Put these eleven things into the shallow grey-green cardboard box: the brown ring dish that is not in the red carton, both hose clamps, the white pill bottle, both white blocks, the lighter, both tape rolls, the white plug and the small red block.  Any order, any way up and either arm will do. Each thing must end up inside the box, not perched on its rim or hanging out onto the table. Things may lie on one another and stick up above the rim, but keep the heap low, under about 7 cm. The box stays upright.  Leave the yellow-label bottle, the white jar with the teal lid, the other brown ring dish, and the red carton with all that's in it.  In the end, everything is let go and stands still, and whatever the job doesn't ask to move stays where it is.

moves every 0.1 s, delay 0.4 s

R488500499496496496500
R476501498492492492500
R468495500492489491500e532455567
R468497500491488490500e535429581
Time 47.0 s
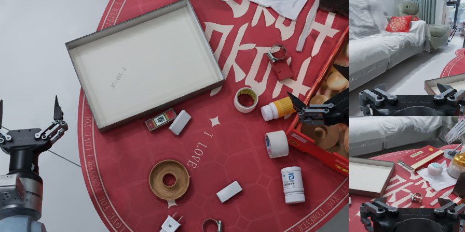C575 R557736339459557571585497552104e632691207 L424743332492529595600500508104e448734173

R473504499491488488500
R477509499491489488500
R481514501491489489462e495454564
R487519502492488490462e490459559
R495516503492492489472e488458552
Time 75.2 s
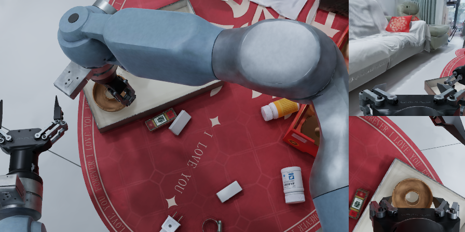C575 R461772341502600502421500561083e535654312 L424743332492529595600500508104e448734173

hold
hold
hold
hold
hold
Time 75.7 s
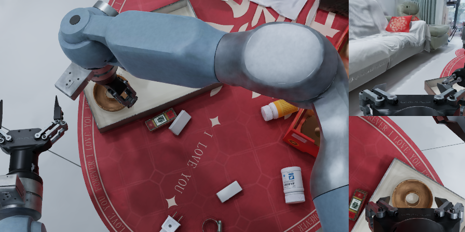C575 R461773341501600502420500560093e536657312 L424743332492529595600500508104e448734173

hold
R500484499
R500469499
R513464493502496500500
R529470483502492500500e543480507
R535483478501490500500e546489505
R530492475500491500500
R528496476500492500500
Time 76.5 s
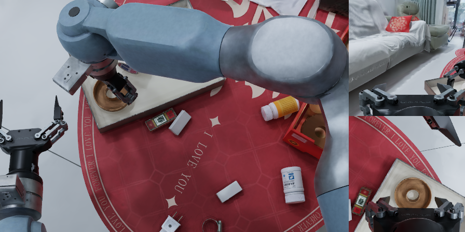C575 R463764340501600502420500560093e541653313 L424743332492529595600500508104e448734173

R530498479500492500500
R531499480501492500500
R531499480501492500500
R531499479500492499500e532498495
R531500479500492499500e532499494
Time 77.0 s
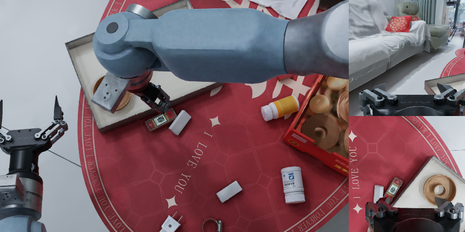C575 R479759332501600504413499549093e559647315 L424743332492529595600500508104e448734173

R530500478500492500500
R531500479501491500500
R531499479501491500500
R531500478500492500500
R531500479500492500465
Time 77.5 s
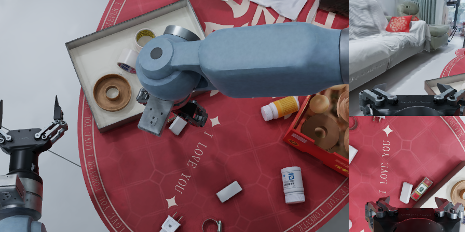C575 R495759324501600505407499537093e575644313 L424743332492529595600500508104e448734173

R531499480500492500465
R530499479500492500474
R530499480501492500492e532501483
R531500479501492500500e533503481
R531500477500492500500
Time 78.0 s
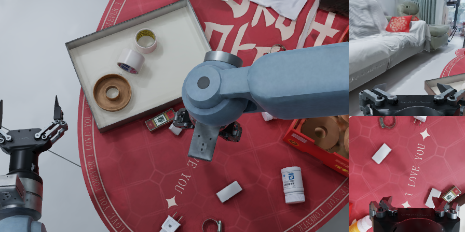C575 R512759315501600506403499524074e591641308 L424743332492529595600500508104e448734173

R531500478500492500500
R530499479500492500500
R530500479500493500500
R529500479500493500500
R528500480500493500500
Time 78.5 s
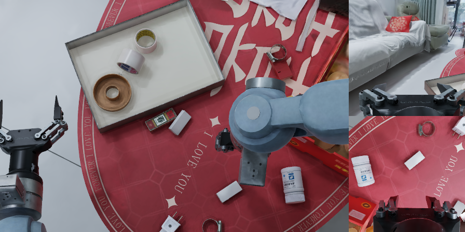C575 R528759306500600508401499510058e607640299 L424743332492529595600500508104e448734173

R525500482500494500500e529508468
R517500486500496500500e522509474
R513501488500497500500
R512502491
R511503491499498500500
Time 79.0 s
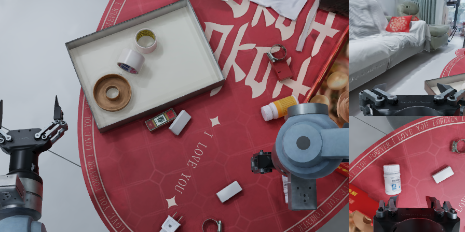C575 R544759298499600509400500497058e623641285 L424743332492529595600500508104e448734173

R508501493500497500500
R506501495
R505501494
R505501495500498501500
R504501495
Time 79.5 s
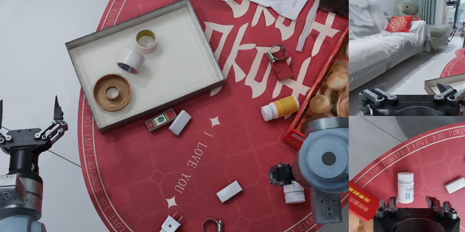C575 R552760294499600509400500492058e631644274 L424743332492529595600500508104e448734173

R504501495
R502500497
hold
hold
hold
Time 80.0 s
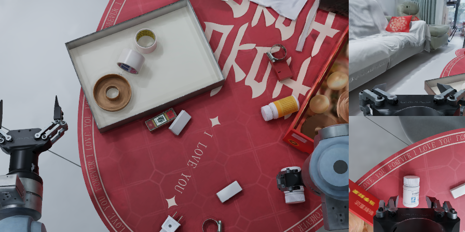C575 R555761292499600509401500490058e634645269 L424743332492529595600500508104e448734173

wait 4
R500509500
R499516500
R501517499
R502514500
R502511500
R502509500
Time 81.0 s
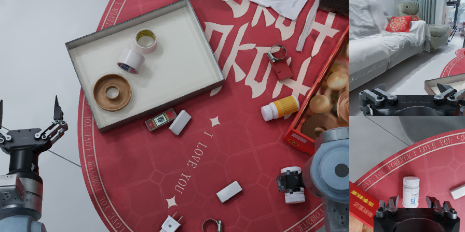C575 R555762291498599510401499489058e634645269 L424743332492529595600500508104e448734173

R501508500
R501508501
R501508501
R502508501
R502505500500499499460
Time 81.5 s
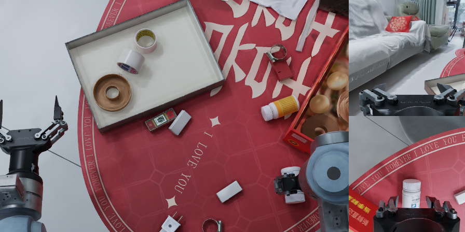C575 R555768291498600510401499489058e632646274 L424743332492529595600500508104e448734173

R501502500500499499460
R501500500500500500460
R501500500500500500461e502503497
R501500500500500500461
R500500500500500500461
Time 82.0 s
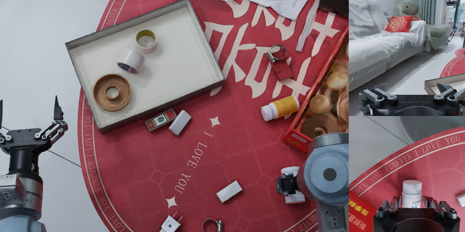C575 R555771291498600510401499488040e631646275 L424743332492529595600500508104e448734173

hold
hold
hold
R499484502500502500490
R498467503500503500490
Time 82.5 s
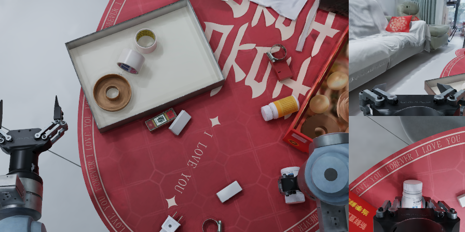C575 R555771291498600510401499489040e631647275 L424743332492529595600500508104e448734173

R482461518501505500490
R470465529501506500490
R469479536502505500490e477494534
R473493533502505500490e477500531
R475500528500505500490
R484501520500503500490
R484501521501504500490
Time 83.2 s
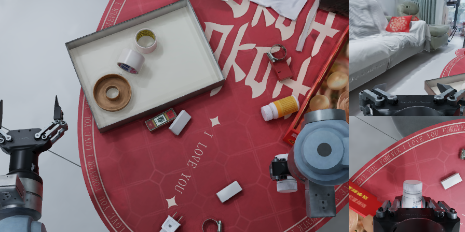C575 R547757297500600508400500497040e628643279 L424743332492529595600500508104e448734173

R478501522500505500490
R473499529501505500490
R483500521501504500490
R483500520501504500490
R478501523500505500490
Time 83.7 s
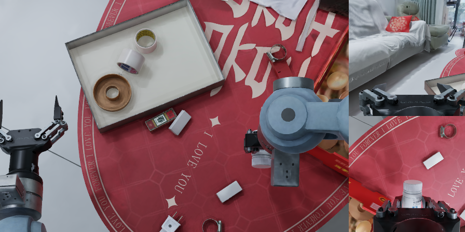C575 R534756309500600509400500505040e616643292 L424743332492529595600500508104e448734173

R474500529500505500490
R484500521500504500490e483507511
R483500521501504500490e483507511
R478501523500505500490
R473500528500506500490
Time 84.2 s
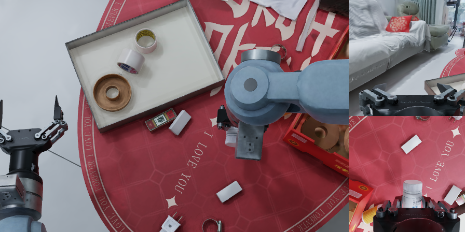C575 R524756319501600509401500511040e605643301 L424743332492529595600500508104e448734173

R483500522501505500490
R483500521501504500490
R479501523500505500490
R473499528500506500490
R483500521500504500490
